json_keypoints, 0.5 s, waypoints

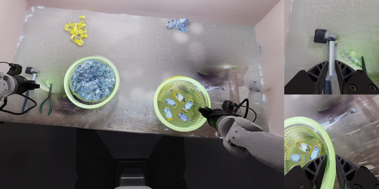R 304 -303 61, 48 6 -88, -37 -89 -26, 15. L 436 442 20, 34 -2 -94, -8 -100 0, 21. Camera 150 1 869, 27 -5 -96, -1 -100 4
{"right": {"points": [246.7, -309.7, 166.3, 310.7, -287.2, 65.8, 297.7, -318.4, 56.7]}, "left": {"points": [395.6, 444.6, 132.5, 434.8, 421.1, 19.6, 438.1, 462.5, 19.8]}}

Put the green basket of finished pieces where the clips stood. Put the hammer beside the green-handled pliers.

{"right": {"points": [245.6, -310.0, 165.6, 314.0, -276.4, 68.3, 291.9, -329.6, 52.7]}, "left": {"points": [395.6, 445.0, 132.5, 433.2, 404.3, 19.6, 439.7, 479.3, 19.8]}}
